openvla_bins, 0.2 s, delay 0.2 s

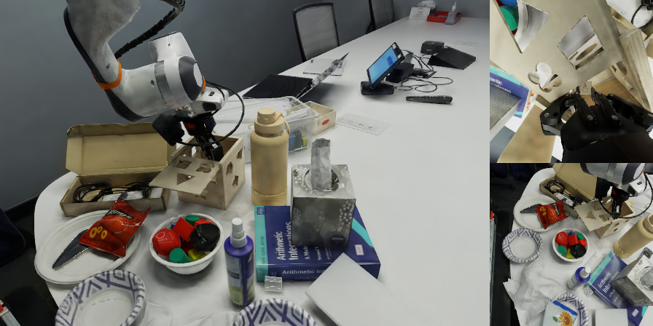R -75 8 891, 27 80 53, -47 -37 80, 29. Camera 558, -4 -85 -53

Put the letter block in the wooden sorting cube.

128 128 128 128 128 128 125
